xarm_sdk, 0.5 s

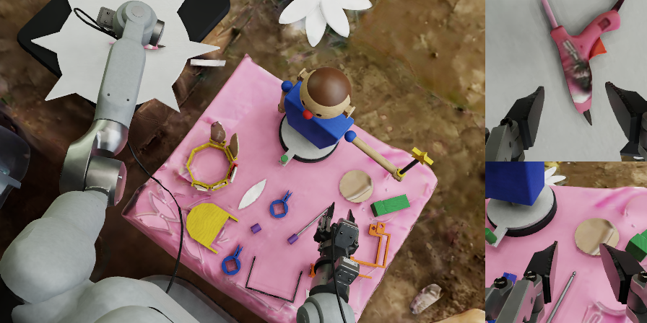R 447 -51 137, 75 29 -60, 30 -95 -8, 41. L 500 643 22, 17 33 -93, 92 29 27, 54. Camera 158 -1 1275, 20 16 -97, 64 -77 0
right.set_servo_cartesian([447.4, -51.1, 136.6, -172.0, -52.9, 10.9])
right.set_gripper_position(343)
left.set_servo_cartesian([499.7, 643.5, 22.1, 163.7, -14.4, 111.7])
left.set_gripper_position(457)

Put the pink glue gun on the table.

right.set_servo_cartesian([451.0, 17.2, 112.4, -174.2, -55.6, 15.2])
right.set_gripper_position(337)
left.set_servo_cartesian([499.5, 643.5, 22.2, 163.7, -14.4, 111.7])
left.set_gripper_position(464)
